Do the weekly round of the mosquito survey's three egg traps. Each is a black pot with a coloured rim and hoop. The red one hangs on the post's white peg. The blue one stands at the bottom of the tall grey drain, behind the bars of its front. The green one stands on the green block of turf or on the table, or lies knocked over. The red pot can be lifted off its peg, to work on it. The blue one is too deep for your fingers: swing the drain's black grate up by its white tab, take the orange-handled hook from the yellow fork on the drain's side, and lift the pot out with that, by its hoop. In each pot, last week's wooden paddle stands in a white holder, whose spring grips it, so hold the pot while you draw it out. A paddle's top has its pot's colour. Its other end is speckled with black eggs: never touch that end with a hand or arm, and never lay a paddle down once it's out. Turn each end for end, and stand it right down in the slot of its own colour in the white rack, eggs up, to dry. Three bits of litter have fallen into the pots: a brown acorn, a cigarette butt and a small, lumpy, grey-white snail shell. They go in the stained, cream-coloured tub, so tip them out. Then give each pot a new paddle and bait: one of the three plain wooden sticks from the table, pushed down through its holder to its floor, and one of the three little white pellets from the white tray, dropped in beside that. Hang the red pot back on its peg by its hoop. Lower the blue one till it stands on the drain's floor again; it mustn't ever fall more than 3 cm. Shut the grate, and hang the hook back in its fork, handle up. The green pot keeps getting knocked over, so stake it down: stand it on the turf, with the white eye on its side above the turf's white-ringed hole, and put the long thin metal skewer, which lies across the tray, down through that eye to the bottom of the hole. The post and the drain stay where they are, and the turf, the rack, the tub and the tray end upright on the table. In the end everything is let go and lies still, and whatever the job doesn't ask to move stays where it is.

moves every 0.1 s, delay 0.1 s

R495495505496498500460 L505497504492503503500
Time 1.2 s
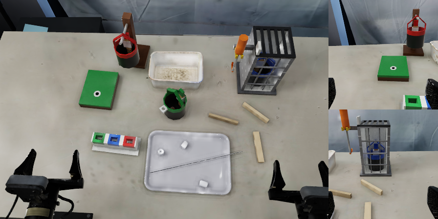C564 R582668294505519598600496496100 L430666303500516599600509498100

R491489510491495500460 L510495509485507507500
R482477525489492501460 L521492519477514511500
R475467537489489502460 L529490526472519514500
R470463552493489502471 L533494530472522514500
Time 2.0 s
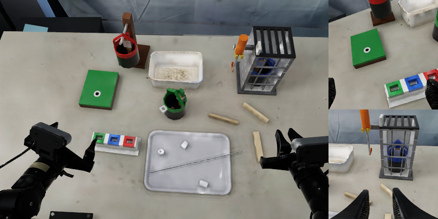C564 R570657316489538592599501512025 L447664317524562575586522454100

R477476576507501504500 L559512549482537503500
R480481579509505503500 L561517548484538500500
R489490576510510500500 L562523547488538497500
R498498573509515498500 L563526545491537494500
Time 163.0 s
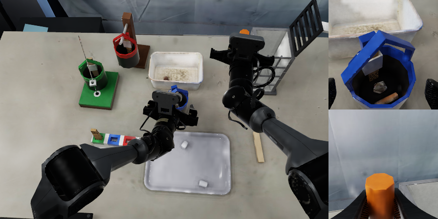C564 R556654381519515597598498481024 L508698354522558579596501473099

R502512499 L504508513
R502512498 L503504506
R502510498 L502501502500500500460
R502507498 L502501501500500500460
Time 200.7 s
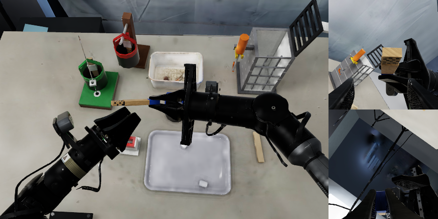C564 R491632315407525525496562422010 L483629311573491568544431443058

L502490498503502499500
L502490498503502499500
L502490498503502499500
L502489498504501499500
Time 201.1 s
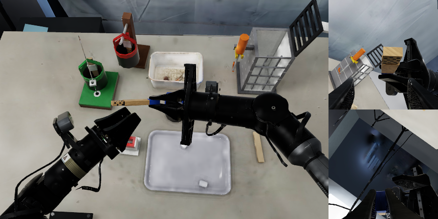C564 R491632315407525525496562422010 L483629311574492567544430443058

L502488498504501498500
L502488498504501498500
L502489498504501498500
L502489498504501499500
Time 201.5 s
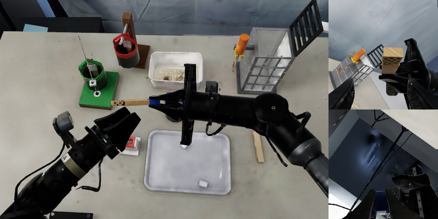C564 R491632315407525525496562422010 L483629311573491567544430443058

L502489498504502499500
L502490498504502499500
L503489497503502498500
L503489497504502498500
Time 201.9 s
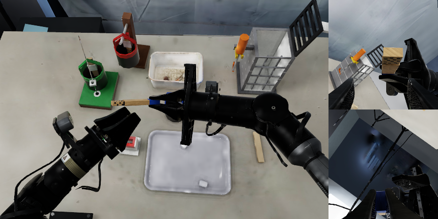C564 R491632315407525525496562422010 L483629311574491567544431443058

L502489498504501498500
L502489498504501498500
L502489498504501498500
L503490497503502498500
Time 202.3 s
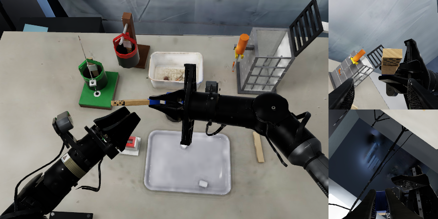C564 R491632315407525525496562422010 L483629311573491568544431443058

L503490497503502499500
L503490497503502499500
L503490497503502499500
L502490498504501499500
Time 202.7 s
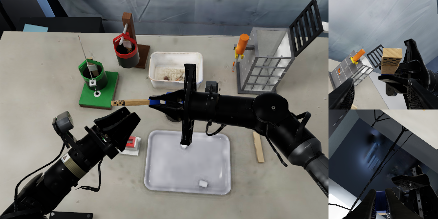C564 R491632315407525525496562422010 L483629311574491567544431443058

L502490498504501498500
L502489498504501498500
L502490498503501498500
L502491498503502499500
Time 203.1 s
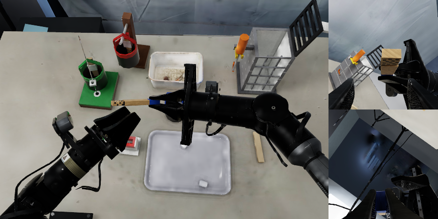C564 R491632315407525525496562422010 L483628311573490567544431443058

L502491498503502499500
L503491497503502499500
L503490497504502498500
L502489498504501498500
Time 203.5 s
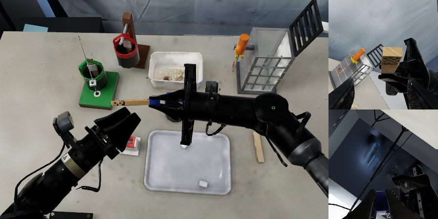C564 R491632315407525525496562422010 L483629311574491567544431443058

L502489498504501498500
L502490498504501499500
L502490498503502499500
L502491498503502499500
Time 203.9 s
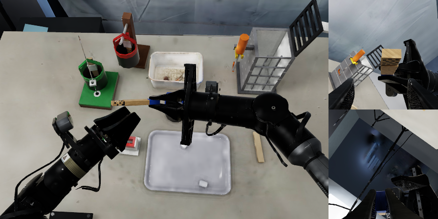C564 R491632315407525525496562422010 L483629311573490567544431443058

L503490498503502499500
L503489497504502499500
L502489498504501498500
L502489498504501498500
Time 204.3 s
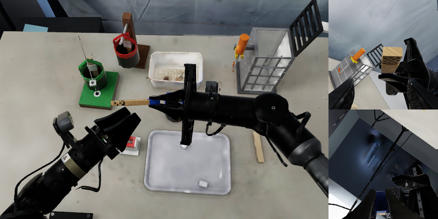C564 R491632315407525525496562422010 L483629311574491567544431443058

L502489498504501498500
L502490498504501498500
L503490498503502499500
L503491497503502499500
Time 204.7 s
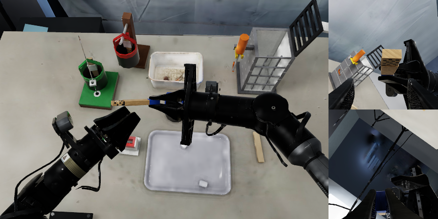C564 R491632315407525525496562422010 L483628311573490568544431443058

L503491497503502499500
L502490498504501499500
L502490498504501499500
L502490498504501499500
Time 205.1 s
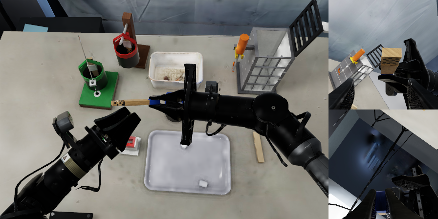C564 R491632315407525525496562422010 L483629311573491567544431443058

L502491498503501499500
L502491498503501499500
L502491498503501499500
L502490498503501499500
L502490498503501499500
L502490498503501498500
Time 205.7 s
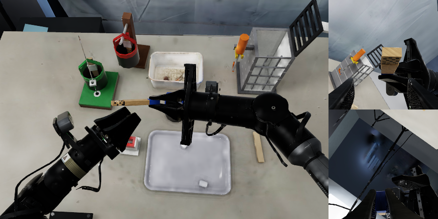C564 R491632315407525525496562422010 L483629311573491567544431443058

L502489498504502498500
L502489498504502498500
L502489497504502498500
L503490497503502499500
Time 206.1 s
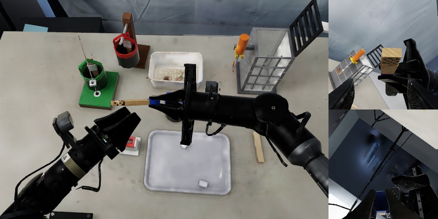C564 R491632315407525525496562422010 L483629311574491567544431442058

L502490498503501499500
L502490498503501499500
L502490498503501499500
L502490498504501498500
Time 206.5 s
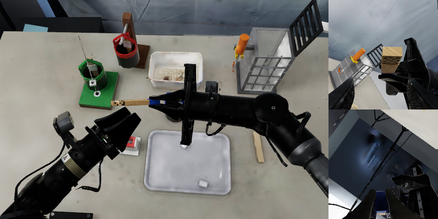C564 R491632315407525525496562422010 L483629311574491567544431443058

L502489498504501498500
L502489498504501498500
L502490498503502499500
L502490497503502499500
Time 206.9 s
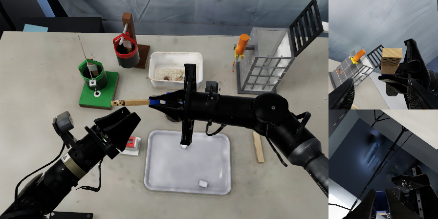C564 R491632315407525525496562422010 L483629311573491568544431443058

L502490497503502498500
L503489497504502499500
L502489498504501498500
L502489498504501498500
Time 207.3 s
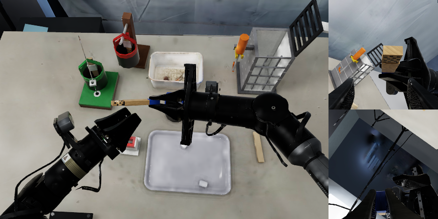C564 R491632315407525525496562422010 L483629311574492567544431443058

L501489498504501498500
L502489498504501498500
L502490498504502499500
L502490497504502499500
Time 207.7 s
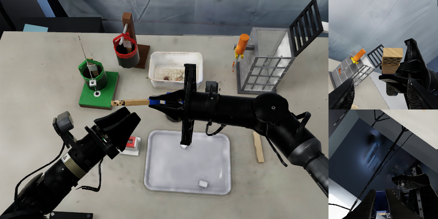C564 R491632315407525525496562422010 L483629311573491568544431443058

L503490497504502499500
L503490497503502498500
L502489498504501498500
L502489498504501498500
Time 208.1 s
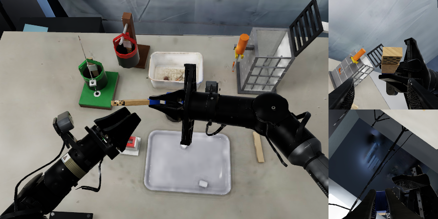C564 R491632315407525525496562422010 L483629311573491567544431443058

L502490498504501498500
L503490497503502499500
L503491497503502499500
L503491497503502499500
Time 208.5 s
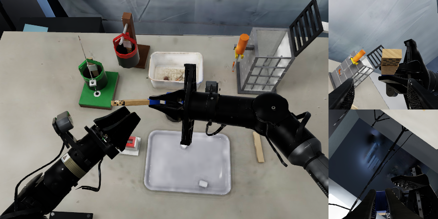C564 R491632315407525525496562422010 L483629311573491567544431443058

L502490498503501498500
L502490498503501499500
L502490498504501499500
L502490498504501499500
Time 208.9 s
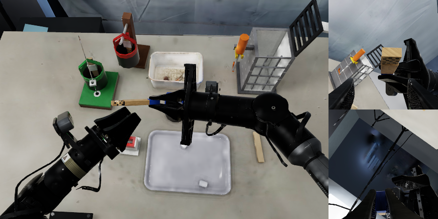C564 R491632315407525525496562422010 L483629311573491567544431443058

L502490498504502499500
L502490498503502498500
L502490497503502498500
L503490497503502498500
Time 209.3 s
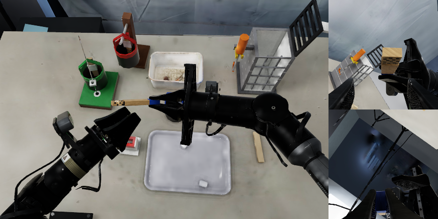C564 R491632315407525525496562422010 L483629311574491567544431443058

L503490497504501499500
L502489498504501499500
L502490498504501499500
L501490498503501498500
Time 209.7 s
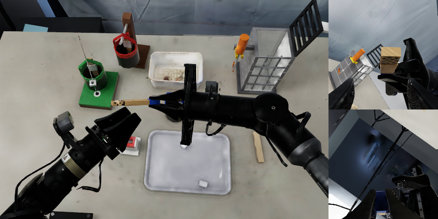C564 R491632315407525525496562422010 L483629311574491567544431442058

L501490498503501498500
L501490498503501498500
L501490498503501499500
L501490498503501499500
L501490498503501498500
L501490498504501498500
L501490498504501499500
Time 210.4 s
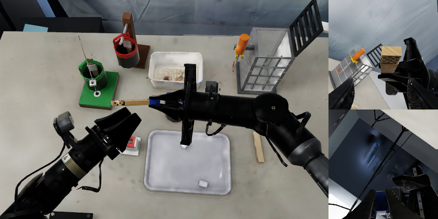C564 R491632315407525525496562422010 L483629311574491567544431443058

L501490498504501499500
L502490498503501498500
L502490498503501498500
L501490498504501498500
L501490498504501499500
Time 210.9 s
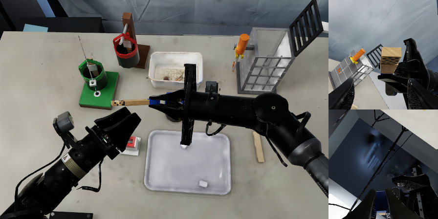C564 R491632315407525525496562422010 L483629311573491567544431443058

L501490498503501499500
L502490498503501499500
L502490498503501499500
L501490498504501499500
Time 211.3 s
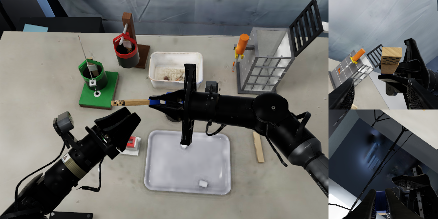C564 R491632315407525525496562422010 L483629311573491567544430443058

L502489498504502499500
L502489498504502498500
L502489497504502498500
L502489497504502498500
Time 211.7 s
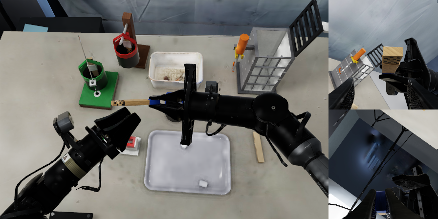C564 R491632315407525525496562422010 L483629311574491567544431443058

L502489498504501498500
L502489498504501498500
L502490498504501499500
L502490498503502499500
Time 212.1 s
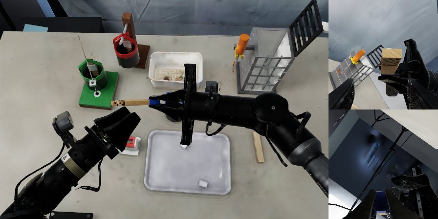C564 R491632315407525525496562422010 L483629311573491568544431443058

L502490497503502499500
L503490497503502498500
L503489497504501499500
L502489498504501498500
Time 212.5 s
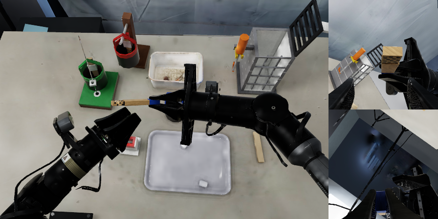C564 R491632315407525525496562422010 L483629311574491567544431443058

L501489498504501499500
L501490498504501499500
L502490498503501498500
L502489498504501498500
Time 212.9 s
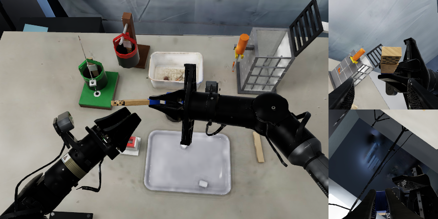C564 R491632315407525525496562422010 L483629311574491567544431443058

L501490498504501499500
L501490498503501499500
L502490498503502499500
L502490498503502499500
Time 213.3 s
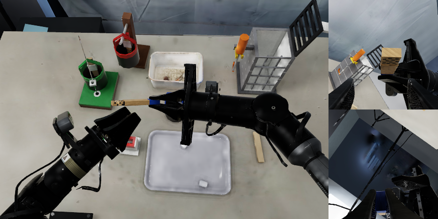C564 R491632315407525525496562422010 L483629311573491567544430443058

L502489498504501499500
L502488498504501498500
L501488498504501498500
L502489498504501498500
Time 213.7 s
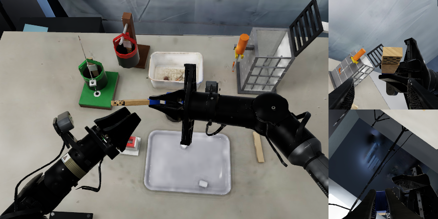C564 R491632315407525525496562422010 L483629311573491567544431443058

L502489498504501498500
L502489498504501499500
L502490498503502499500
L502490497503502499500
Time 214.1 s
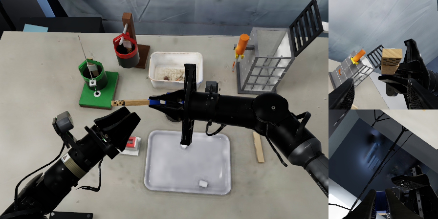C564 R491632315407525525496562422010 L483629311573491567544431443058

L502490497503502498500
L502489497504501498500
L502488498504501498500
L501489498504501498500
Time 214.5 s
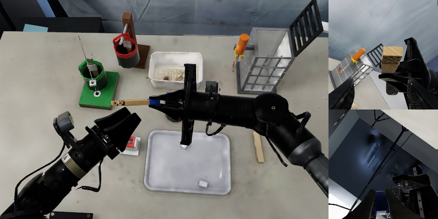C564 R491632315407525525496562422010 L483629311573491567544430443058

L502489498504501499500
L502490498504501499500
L502489498504501499500
L502490498504501498500
